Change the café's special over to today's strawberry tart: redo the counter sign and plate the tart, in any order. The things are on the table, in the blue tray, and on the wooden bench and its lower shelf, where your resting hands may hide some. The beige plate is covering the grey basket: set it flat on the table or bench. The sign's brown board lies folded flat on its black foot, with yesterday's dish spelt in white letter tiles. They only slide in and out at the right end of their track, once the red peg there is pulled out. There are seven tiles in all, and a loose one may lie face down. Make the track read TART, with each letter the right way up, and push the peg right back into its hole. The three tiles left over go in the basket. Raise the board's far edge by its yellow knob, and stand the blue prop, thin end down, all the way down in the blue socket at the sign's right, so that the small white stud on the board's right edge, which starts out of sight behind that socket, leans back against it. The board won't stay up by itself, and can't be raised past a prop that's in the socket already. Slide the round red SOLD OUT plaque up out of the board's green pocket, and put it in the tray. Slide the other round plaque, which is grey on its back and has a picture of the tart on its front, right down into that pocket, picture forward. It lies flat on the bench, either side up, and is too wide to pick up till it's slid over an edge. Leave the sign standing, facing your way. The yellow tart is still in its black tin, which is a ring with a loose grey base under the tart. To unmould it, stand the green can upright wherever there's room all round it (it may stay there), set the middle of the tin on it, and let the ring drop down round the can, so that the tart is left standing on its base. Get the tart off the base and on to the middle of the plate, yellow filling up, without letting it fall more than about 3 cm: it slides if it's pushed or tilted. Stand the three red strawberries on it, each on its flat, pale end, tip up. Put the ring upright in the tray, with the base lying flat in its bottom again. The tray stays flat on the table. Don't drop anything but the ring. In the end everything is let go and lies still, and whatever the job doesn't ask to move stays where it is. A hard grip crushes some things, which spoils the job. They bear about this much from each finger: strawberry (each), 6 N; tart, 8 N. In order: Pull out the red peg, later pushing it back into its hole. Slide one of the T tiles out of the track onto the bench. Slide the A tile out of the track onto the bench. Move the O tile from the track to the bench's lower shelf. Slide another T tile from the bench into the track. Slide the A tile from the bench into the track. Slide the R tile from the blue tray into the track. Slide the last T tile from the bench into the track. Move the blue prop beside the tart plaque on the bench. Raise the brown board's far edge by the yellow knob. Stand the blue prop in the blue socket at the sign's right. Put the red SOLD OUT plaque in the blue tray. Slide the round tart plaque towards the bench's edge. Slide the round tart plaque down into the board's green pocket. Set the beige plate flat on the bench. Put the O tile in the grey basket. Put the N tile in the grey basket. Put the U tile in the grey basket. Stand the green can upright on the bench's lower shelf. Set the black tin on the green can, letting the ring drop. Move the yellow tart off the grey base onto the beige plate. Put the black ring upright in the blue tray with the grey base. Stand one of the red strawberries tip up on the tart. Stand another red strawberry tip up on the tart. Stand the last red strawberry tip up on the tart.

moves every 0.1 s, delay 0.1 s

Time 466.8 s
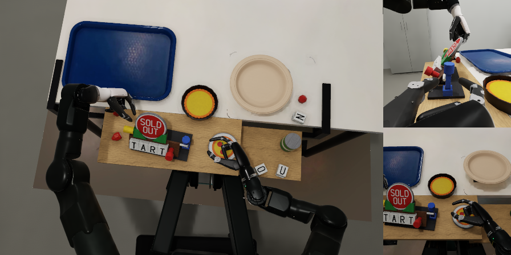C577 R513784299403502524524503597032e601767237 L448776323560555442516563576031e415731270

L503505497e495495498
L503503498e494492499
L498505498
L501500499
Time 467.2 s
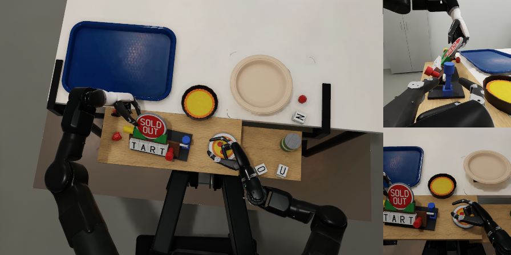C577 R513784299403502524524503597032e601767237 L452780320560553440517564575030e413732269

L504501498
L504502498e495493499
L501503499e496491500
L494502500
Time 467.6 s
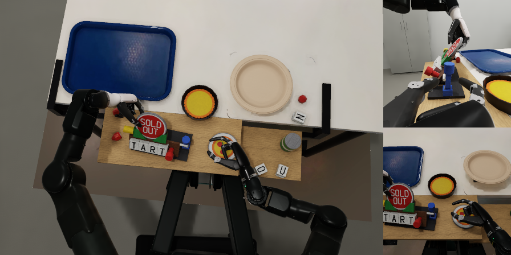C577 R513784299403502524524503597032e601767237 L455780319561553440518564575030e412731268

L496497503
L498498503501500501471
L498498503501500500471
L499498503
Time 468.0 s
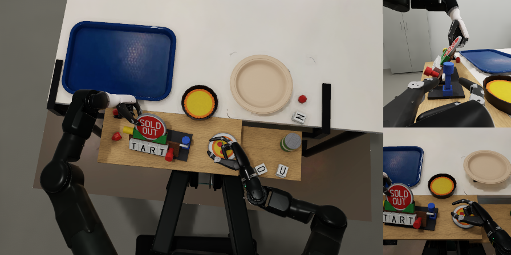C577 R513784299403502524524503597032e601767237 L454780319560554440517564575005e412730268

L500499501
L500499500
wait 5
L501493505
L503487510
L505480512
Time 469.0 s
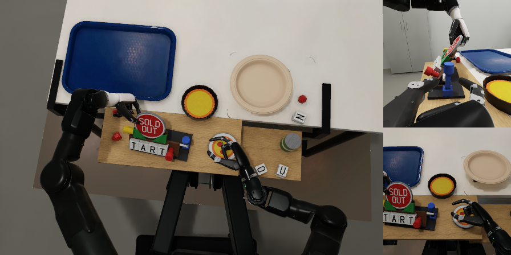C577 R513784299403502524524503597032e601767237 L453779320560554442516564576005e412729269

L507477510
L505475507503498496500e495482501
L503474505505494493500e481485491
L495479504506489491500
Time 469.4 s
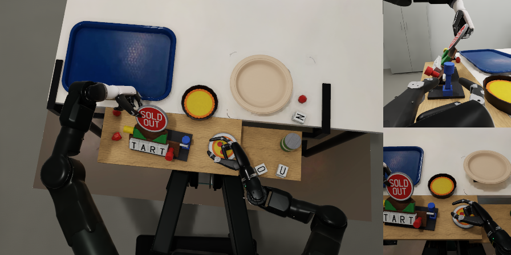C577 R513784299403502524524503597032e601767237 L456770323564552443518561577005e413724270

L493482504505486488500
L495488502504487486500
L495492502504487486500
L496493503504487486500
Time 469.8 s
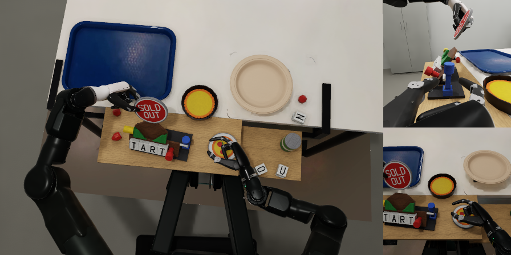C577 R513784299403502524524503597032e601767237 L456761326581544460515551585005e404724264

L496494503504486486500e481509480
L497496504504486486500e483509480
L495499504503487488500
L497502504503487487500
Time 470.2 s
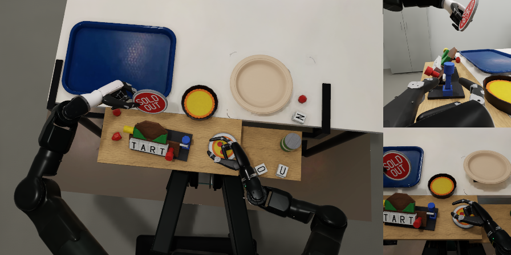C577 R513784299403502524524503597032e601767237 L456756330595526481507541591005e397729256

L499501504504487486500
L500503503503487486500
L501504503503488485500e495518485
L502505504503488485500e497518487
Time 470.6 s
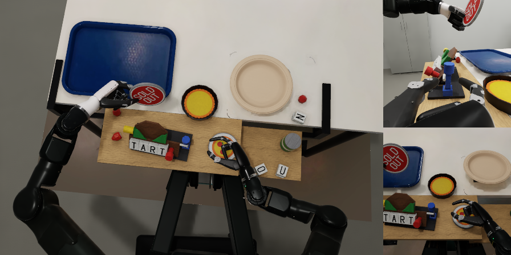C577 R513784299403502524524503597032e601767237 L456753333600509499498534594005e394735250

L502506504503488487500
L502507504503487486500
L504505504504488485500
L504507504503488485500
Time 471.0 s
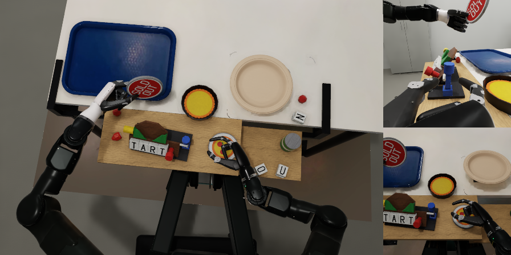C577 R513784299403502524524503597032e601767237 L456752336598490517486528595005e394742246

L504507505503488485500
L505506505504488484500
L506507505504488484500
L505508506504488484500
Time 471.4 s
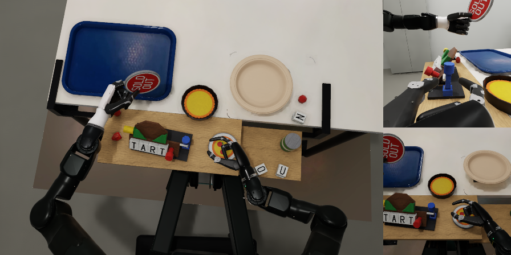C577 R513784299403502524524503597032e601767237 L456752340589469533475525593005e399753243

L505509507504487485500
L505509507504487485500
L506509507504488484500
L507508507503488484500
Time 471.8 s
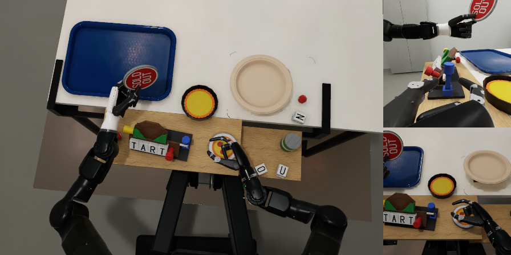C577 R513784299403502524524503597032e601767237 L457753343574449544463525590005e408764242

L507507508501488485500
L507506508495491485500
L507505508489494485500e528517499
L506505508487495486500e525514500
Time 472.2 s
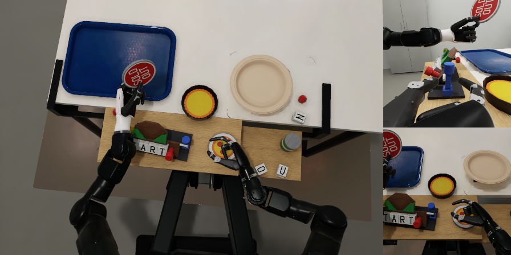C577 R513784299403502524524503597032e601767237 L457756347553439558455538581005e420772243

L505504507488494484500
L506506508488494485500
L506504508488494485500
L508502509488494485500
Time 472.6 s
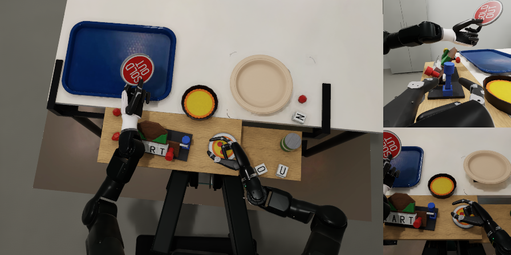C577 R513784299403502524524503597032e601767237 L457758350536441572457558569005e427775244

L509502509488494485500
L508503509489495485500
L506504510489494485500
L505507510488494485500
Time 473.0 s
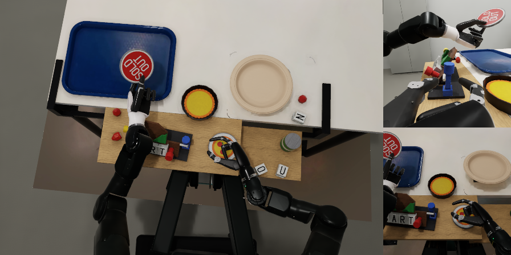C577 R513784299403502524524503597032e601767237 L457761354517449584465577554005e435775248

L507507510488494484500
L508508510489494484500
L509509510490494485500
L508510510491493485500
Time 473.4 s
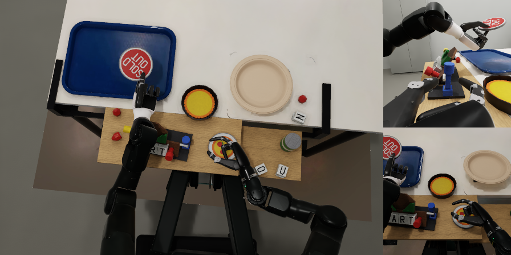C577 R513784299403502524524503597033e601767237 L458765358497464593480592535005e445773253

L507511510491492485500
L507513510490491485500
L508513510490491485500
L510515509489491485499
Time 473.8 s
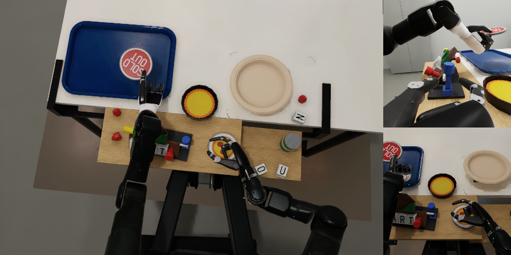C577 R513784299403502524524503597033e601767237 L456771362478479595494598520005e457769258

L515518507488493483499
L518518507487494483499
L515515507487495484499
L513513508486496485499
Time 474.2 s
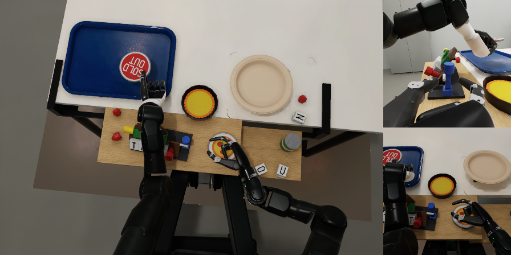C577 R513784299403502524524503597033e601767237 L456779363465499594509600504005e472762263

L511512509486497485499
L511513508488500484499
L509513507490502486499
L499509505493501491499
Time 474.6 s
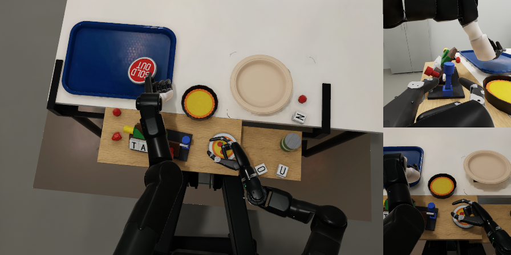C577 R513784299403502524524503597033e601767237 L461787365465524591528595485005e477748270

L496508503496501495499
L498509501497501496499
L498511499497501497499
L499508500498501498499
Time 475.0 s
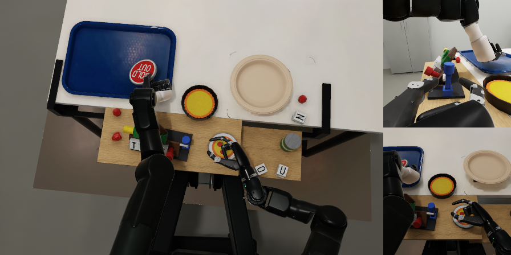C577 R513784299403502524524503597033e601767237 L460791366469534589535591478005e471744274

L499506501
L500506501
L500507500
L500509499
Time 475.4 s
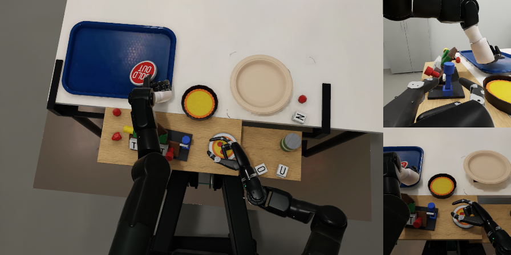C577 R513784299403502524524503597033e601767237 L460793366470535589536590477005e469744275

L499508500
L499506499
L499503499
L500503499
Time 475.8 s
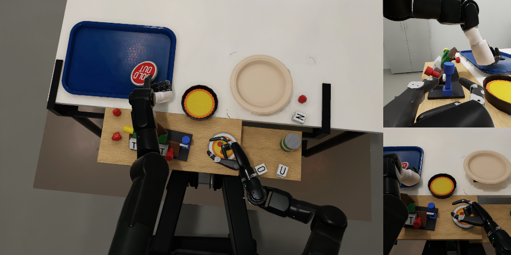C577 R513784299403502524524503597033e601767237 L460795366471535589536590477005e468744275

L500503499
L500503499
hold
hold
hold
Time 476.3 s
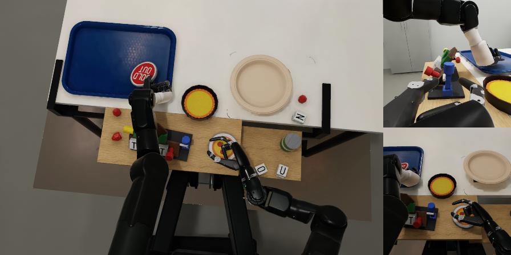C577 R513784299403502524524503597033e601767237 L460796366470535589536590477005e468744275

hold
L501500500500500500526
L501500500500500500526
L501500500500500500516
L500500500500500500505
hold
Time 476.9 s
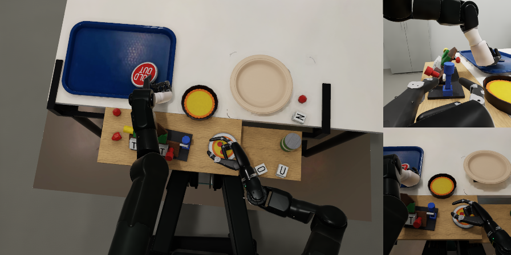C577 R513784299403502524524503597033e601767237 L460796366470535589536590477020e468744275

hold
hold
L506498498
L511497495
L510499496
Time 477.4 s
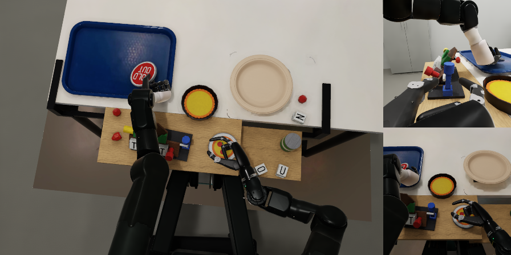C577 R513784299403502524524503597033e601767237 L459794366468533589536591479020e469745274

L514503493
L510503493
L510503493
L509503494
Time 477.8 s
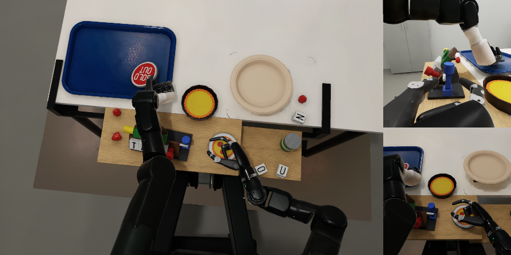C577 R513784299403502524524503597033e601767237 L463794364469533589537591479020e473746272

L508503494
L507502494
L508503493
L508503494
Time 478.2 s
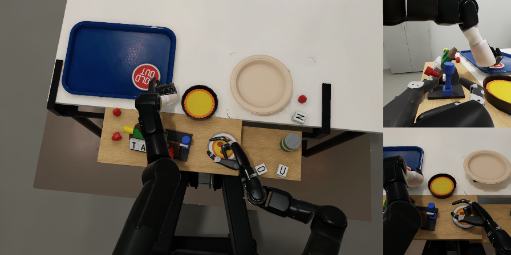C577 R513784299403502524524503597033e601767237 L465794363469533589536591479020e476747271

L506502496
L503502497
L501502498
L501502498
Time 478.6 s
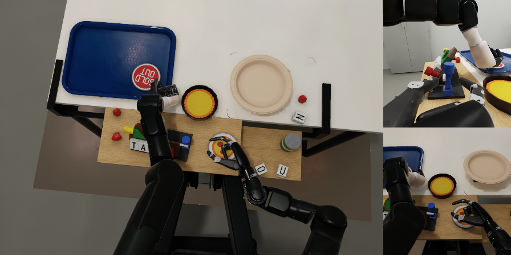C577 R513784299403502524524503597033e601767237 L466795362469533589537591479020e478748270

L501502498
L501502498
L501501499
hold
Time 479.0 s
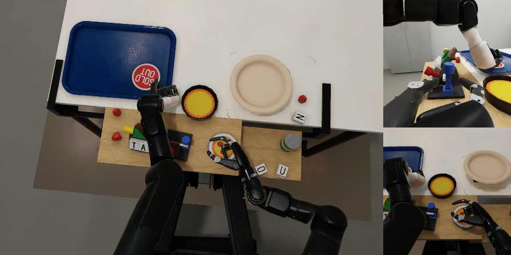C577 R513784299403502524524503597033e601767237 L466795362469534589536591478020e478747270

hold
hold
R501500501502498496513 L503488502502501500510
R501501502503496492513 L507476505504501500510
R503502503505494488508 L517467511511502500507
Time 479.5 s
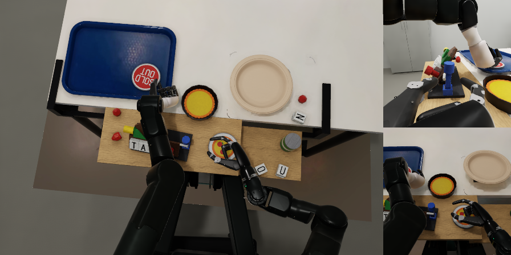C577 R513784299403504523523502597039e602766237 L466794361469533589535591478025e480747270

R504499506507492487500 L524465516516503501500
R504499506506494489500 L521476512513502501500
R506501506506495489500 L514476510512501501500
R504503503506493488500 L509468512515501502500
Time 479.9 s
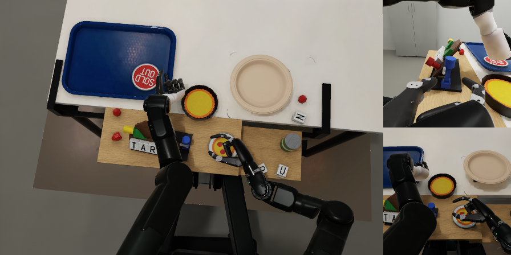C577 R514785299403519514512491599042e604760241 L473781366471516594534594494027e486746268

R504503504505494489500 L507470510514501502500
R505502506505494489500 L506470507513501502500
R506503506506493488500 L503468506514501502500
R507502506506494489500 L503468506513500502500e499511494
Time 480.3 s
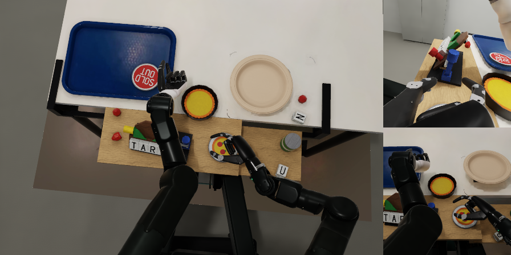C577 R515786300405530507503484599042e606756244 L475770370472499596531595510027e489747266

R507502507506495489500 L502467504513500502500e496513494
R507503507506494488500 L499468502513500504500
R508503507506494488500 L496469501513500503500
R507502507506494488500 L500466499514501503500
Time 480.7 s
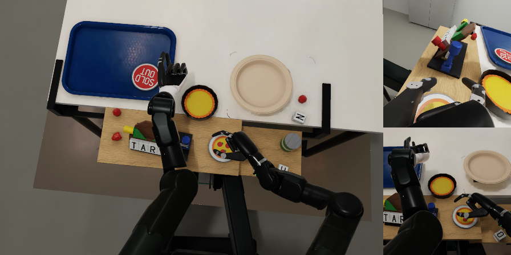C577 R518788302410544503491477597042e607750247 L475756371473481594528592526028e488750265

R506502506506494488500 L503463497514502503500e493514495
R505501507506494488500 L504464496513502503500e490515495
R506501507506494488500 L501467493513502505500
R507501508506494488500 L497467491513501504500
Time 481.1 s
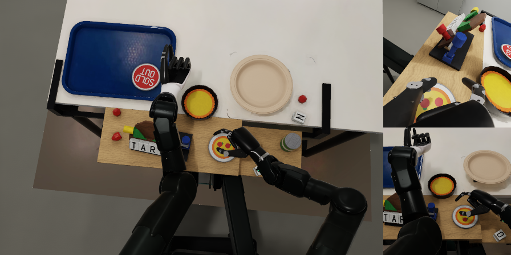C577 R520789303418557499479472594042e607745250 L479741370478463590526587542028e488753263

R507502508506494488500 L502466490513502503500
R507502508507494489500 L507466488513503503500e488514496
R507502507506494489500 L510467485513504503500e484516495
R507503507505494488500 L508471484513504505500
